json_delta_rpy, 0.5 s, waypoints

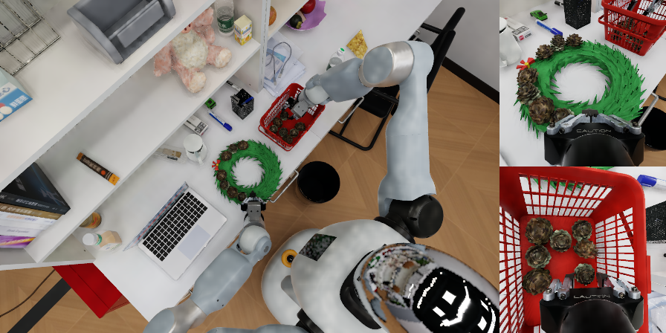R 491 -400 34, 29 10 -95, 95 4 30, 40. L 365 -54 38, 47 -48 -74, -71 -71 1, 0. Camera 223 118 1227, 18 -20 -96, -73 -68 0

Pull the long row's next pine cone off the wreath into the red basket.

{"right": {"position": {"x": 0.7, "y": -0.9, "z": 24.8}, "rotation": {"roll": 0.2, "pitch": 0.3, "yaw": -0.4}}}
